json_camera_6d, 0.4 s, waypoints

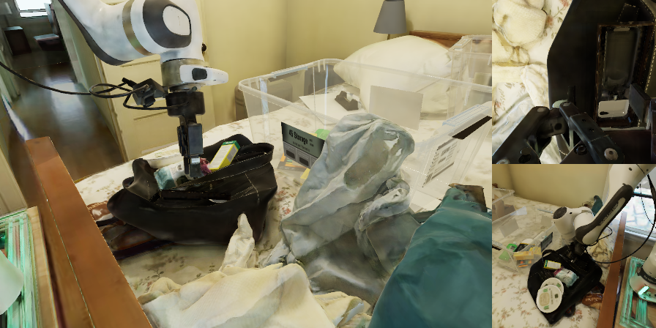R -111 15 698, 8 99 9, -33 -6 94, 57. Camera 520, -4 -87 -50
{"arm": {"position": [-0.111, 0.015, 0.698], "rotation": [-0.939, 0.104, -0.327, -0.334, -0.061, 0.941], "gripper": 0.057}}

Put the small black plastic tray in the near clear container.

{"arm": {"position": [-0.106, 0.059, 0.703], "rotation": [-0.938, 0.093, -0.333, -0.339, -0.063, 0.939], "gripper": 0.033}}
